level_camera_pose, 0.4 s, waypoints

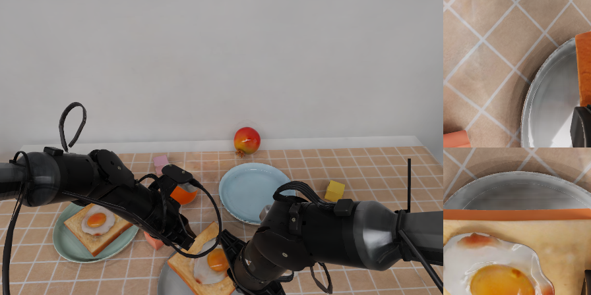R 37 482 184, -15 98 12, 67 19 -71, 0. L -56 472 260, 52 85 4, 62 -35 -70, 0. Camera 544, 0 68 73, 100 -1 0
R509621296485598512567519429000 L486618315552585504562465430000

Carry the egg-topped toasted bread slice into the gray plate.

R504617296476595518564529429000 L486618307554584497558460429000
